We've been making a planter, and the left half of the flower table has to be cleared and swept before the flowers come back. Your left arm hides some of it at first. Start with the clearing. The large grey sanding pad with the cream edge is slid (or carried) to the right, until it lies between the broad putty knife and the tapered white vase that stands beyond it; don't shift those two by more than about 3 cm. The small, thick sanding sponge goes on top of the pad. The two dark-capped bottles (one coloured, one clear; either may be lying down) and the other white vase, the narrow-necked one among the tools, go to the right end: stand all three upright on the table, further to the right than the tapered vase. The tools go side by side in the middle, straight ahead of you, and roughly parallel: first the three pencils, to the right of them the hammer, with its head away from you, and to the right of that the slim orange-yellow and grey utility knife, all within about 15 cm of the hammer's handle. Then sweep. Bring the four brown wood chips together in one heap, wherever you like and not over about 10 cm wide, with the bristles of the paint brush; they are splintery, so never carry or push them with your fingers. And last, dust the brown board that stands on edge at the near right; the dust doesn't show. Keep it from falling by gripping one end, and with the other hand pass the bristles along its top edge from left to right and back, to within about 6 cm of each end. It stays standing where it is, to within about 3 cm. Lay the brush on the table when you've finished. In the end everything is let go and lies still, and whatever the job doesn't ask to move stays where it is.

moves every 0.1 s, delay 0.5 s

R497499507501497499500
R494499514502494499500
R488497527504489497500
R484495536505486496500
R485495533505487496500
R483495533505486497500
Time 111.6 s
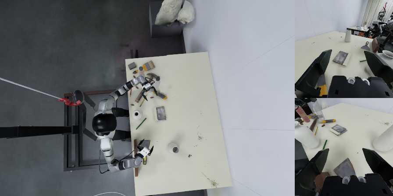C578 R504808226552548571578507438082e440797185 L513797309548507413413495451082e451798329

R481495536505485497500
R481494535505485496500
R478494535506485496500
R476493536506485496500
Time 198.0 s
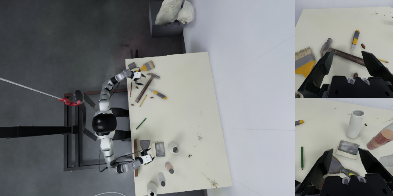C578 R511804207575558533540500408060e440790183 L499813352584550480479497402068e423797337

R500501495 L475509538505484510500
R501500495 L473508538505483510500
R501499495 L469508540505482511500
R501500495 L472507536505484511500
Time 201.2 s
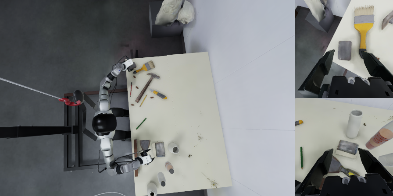C578 R511804206575558532539500408060e439789182 L471824392551575541545517412068e420792339

L491498506501498503500
L491498506501498503500
L492498506502498503500
L492498505502498502500
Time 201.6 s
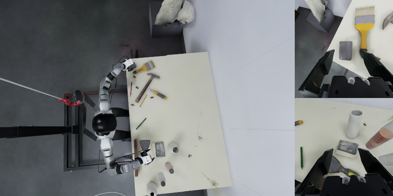C578 R511804206575558532539500408060e439789182 L470824393551575542545518413068e420791340

L492498505502498502500
L493498505501498502500
L492499505501498503500
L492499505501498503500
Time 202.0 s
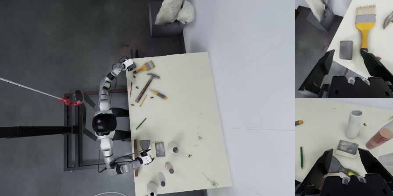C578 R511804206575558532539500408060e439789182 L470824393550576542546518413068e420791340

L492499505501498503500
L492499505501498503500
L492499505501498503500
L492499505501498503500
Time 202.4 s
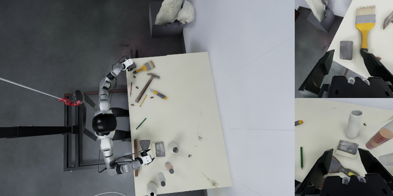C578 R511804206575558532539500408060e439789182 L470824393550575542546518413068e420791340

L492499505501498503500
L494500503
L496500502
L498500501
L498500501
hold
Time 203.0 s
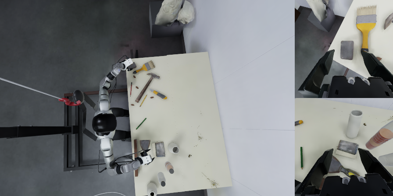C578 R511804206575558532539500408060e439789182 L469824394549576543547519414068e420791340

hold
hold
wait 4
L503506503
L506513505500501500500
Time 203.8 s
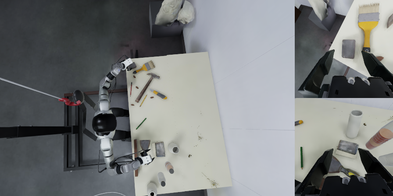C578 R511804206575558532539500408060e439789182 L468824394548576544547520414068e420791340

L507522506
L506528506500502500500
L505527504
L504523504
L503518502
L503514501
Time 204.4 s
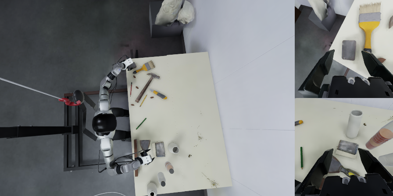C578 R511804206575558532539500408060e439789182 L469826395548576544547520414068e421791340

L502509499500501501460
L502505499500501501460
L502503498500501500460
L502503498500500500460
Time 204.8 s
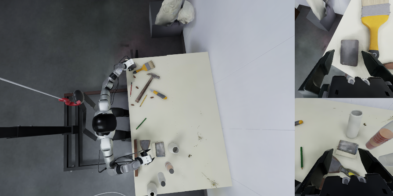C578 R511804206575558532539500408060e439789182 L471834397549576544546520414068e425794339

L502502498500500500460
L502502498499500500460
L502498498
L502495498
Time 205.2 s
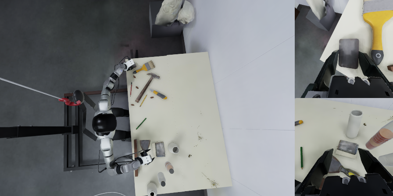C578 R511804206575558532539500408060e439789182 L471836398548576544546521414046e426794339

L502487498
L503480498
L504476498
L505476497
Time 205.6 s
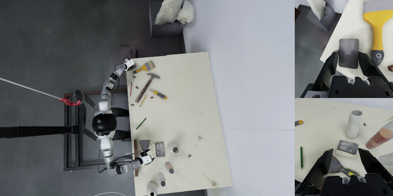C578 R511804206575558532539500408060e439789182 L471836398548576544546521414045e426794339

L504484497
L504492497
L504498498
L504498498
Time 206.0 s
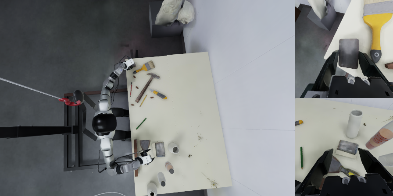C578 R511804206575558532539500408060e439789182 L470832398546577544546522414045e425792339

L504498499
L504498499
L504498499
L504498499
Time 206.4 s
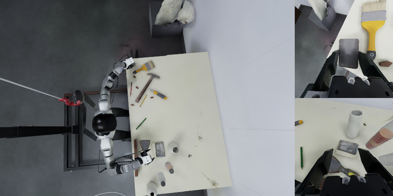C578 R511804206575558532539500408060e439789182 L470827398547577544546521414045e425790340

L504499498
L503499498
L502500499
L502500499
L502500499
L502500499
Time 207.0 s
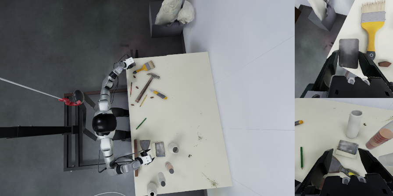C578 R511804206575558532539500408060e439789182 L471827398547577544546521414045e425790340

L502500499
L502500499
L502500499
L502500499
L502500499
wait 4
L507499494500503499490
L515498488499506499490
L525497480498509499490
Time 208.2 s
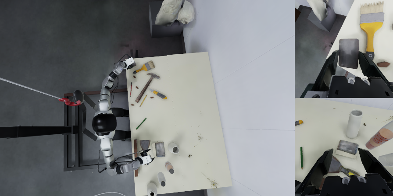C578 R511804206575558532539500408060e439789182 L471827397548576543546520413045e425790340

L529500474497510500490
L531499472497511500490
L530499470497512500490
L529500469497512500490
L529500468497512500490
L521501476497509500490
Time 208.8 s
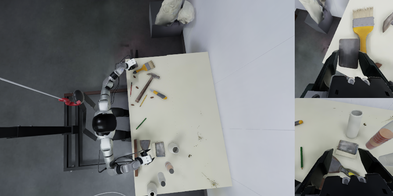C578 R511804206575558532539500408060e439789182 L477826393552576539540519410045e426790340

L519501476497508500490
L522501472497509500490
L527498466497511499490
L519500475498508500490
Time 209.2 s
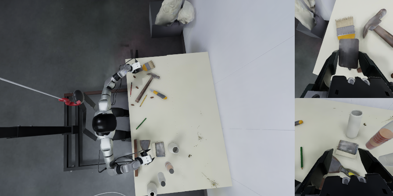C578 R511804206575558532539500408060e439789182 L488824383558576529527516405045e430790340

L518500474498508500490
L521500470498509500490
L525499464498511499490
L517500473499508500490
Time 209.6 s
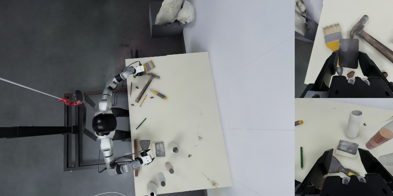C578 R511804206575558532539500408060e439789182 L496824374561576521516514402045e433791339

L516500473499507500490
L519499469498508499490
L524499462498510499490
L517499473499507499490
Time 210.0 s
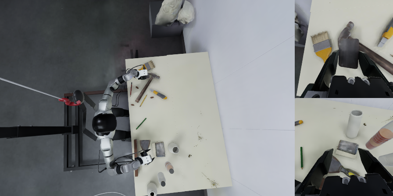C578 R511804206575558532539500408060e439789182 L504823365563576513505512401045e437791338

L515500472499507500490
L516501468499507500490
L520500461499509499490
L514500472500506499490
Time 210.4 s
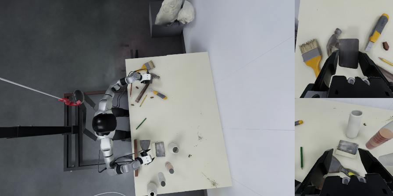C578 R511804206575558532539500408060e439789182 L510823354564576505495510401045e441792337

L513500472500506500490
L515499467500507499490
L518499460500509499490
L513499472500506499490
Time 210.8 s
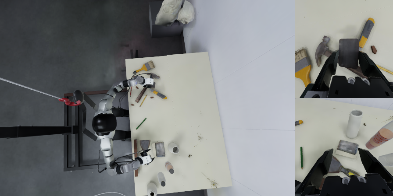C578 R511804206575558532539500408060e439789182 L516824344565576497486508401045e445793334

L512498472501505499490
L512498467501506499490
L515497459501508499490
L511497472501506499490
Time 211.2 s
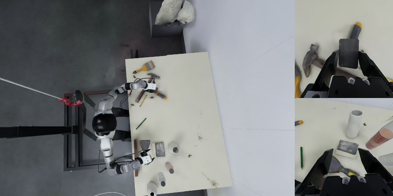C578 R511804206575558532539500408060e439789182 L521824331564576490476507403045e450795331

L510498471501505499490
L510498467502506499490
L512497458501507499490
L509496471502505498490
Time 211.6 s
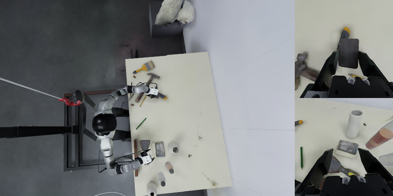C578 R511804206575558532539500408060e439789182 L525825319563576485469507405045e454796327

L508496470502505498490
L508496466502506498490
L509495456502508498490
L507495470502505498490
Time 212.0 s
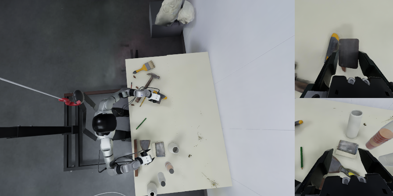C578 R511804206575558532539500408060e439789182 L527825310562576481463507407045e458797323

L505496471502504499490
L505495465502505498490
L505495456503507498490
L504495470503505498490
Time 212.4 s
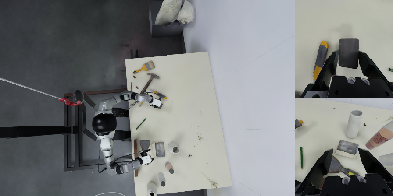C578 R511804206575558532539500408060e439789182 L529825298561576477456508410045e462798318

L503495470503505498490
L502495464503505498490
L500495455503507498490
L501495470503505498490
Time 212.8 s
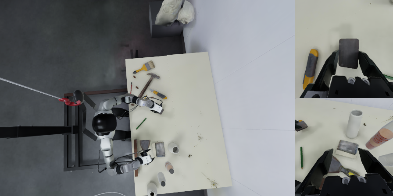C578 R511804206575558532539500408060e439789182 L530825284559576473449509414045e465798311

L499496471504505497490
L498497464504506497490
L496496458504507497490
L496500460504506496490
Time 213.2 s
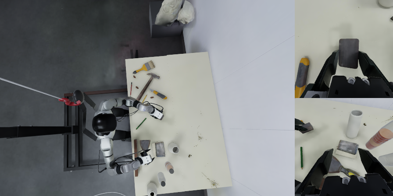C578 R511804206575558532539500408060e439789182 L530825272557576471444511418045e467798304

L496503462504506496490
L498502470504505496490e501497484
L498506479504504496490
L497508479502504497490
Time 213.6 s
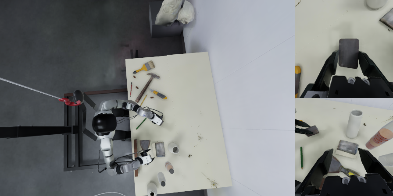C578 R511804206575558532539500408060e439789182 L529826263556577470440513421045e468798298

L497509480501504497490
L498508484501504498490
L499507489500503498490
L500505491500502498490
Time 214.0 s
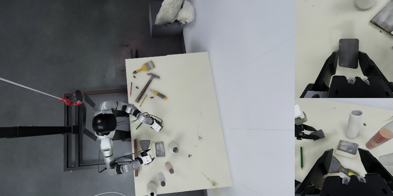C578 R511804206575558532539500408060e439789182 L527829254556577471437518425045e468798291

L500504492500502497490
L501500492501502497490
L500501492501502498490
L499503493
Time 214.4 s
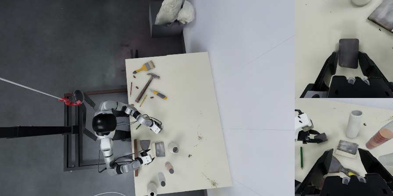C578 R511804206575558532539500408060e439789182 L526834250556577470435519426045e467799289

L499503493
L498503494501502499521
L497503494501502500521
L496503494501502500517
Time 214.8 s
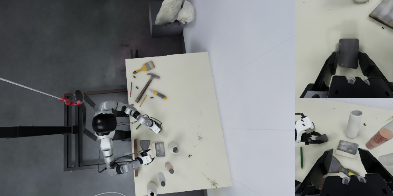C578 R511804206575558532539500408060e439789182 L527836250557577470435519426045e467800290

L497498493
L497498493
L497498493
L497498493
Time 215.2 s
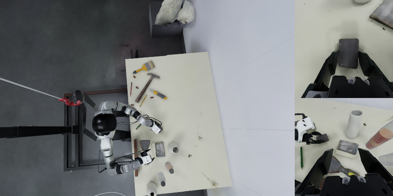C578 R511804206575558532539500408060e439789182 L527837250558576470435520426054e467800289

L497498493
L497498493
L497498493
L497498493
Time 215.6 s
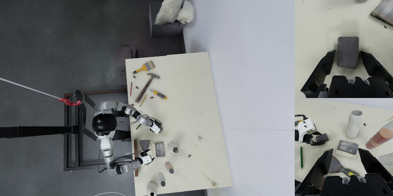C578 R511804206575558532539500408060e439789182 L527838250558576470435520426063e466801289

L498498494
L499499496
L500499498
L500499498
L500499498
L500499498
L500499498
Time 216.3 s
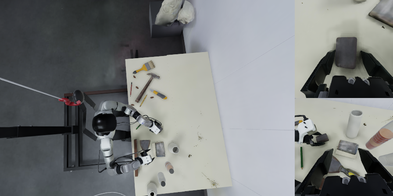C578 R511804206575558532539500408060e439789182 L527837249558576470435521427063e466801289

L500499498
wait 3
R503504506499498502522 L498490501
R506509512499497503522 L496481502
R510516521499494505512 L496469507497501499500
R511521526498492507500 L499463515493500499500
R511522526498492508500 L499465516492500499500
R510523526497492509500 L499472521490500499500
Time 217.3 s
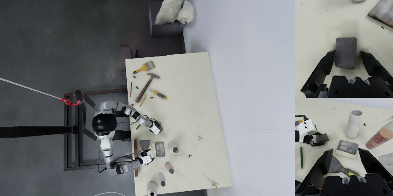C578 R511804206575558532539500408065e440789182 L526837248557576470434521428063e466800289

R509524527496491509500 L500480529489500499500
R509525529495490510500 L501483535488500499500
R506521521496493508500 L500487524490501499500
R505519522495493508500 L498486522491502498500
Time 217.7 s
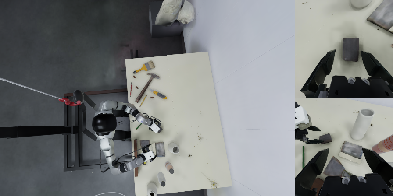C578 R515807214569562537547501412081e446788184 L525829253558575469435520427063e467800293

R505518526494492508500 L496487528491501498500
R508517532493491508500 L496486537491500497500
R505515521494494507500 L497487524492500497500
R503513520493494506500 L496486524493501497500
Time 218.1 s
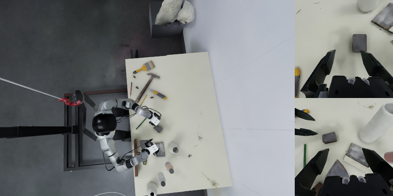C578 R519814225558570542557502418081e457788189 L526823266558572462436512424063e466800305

R503511525492492506500 L494486528493500497500
R505510532492490507500 L493485538493499497500
R504509521493494505500 L494485525493500497500
R502509513493496504500 L493484526494500497500
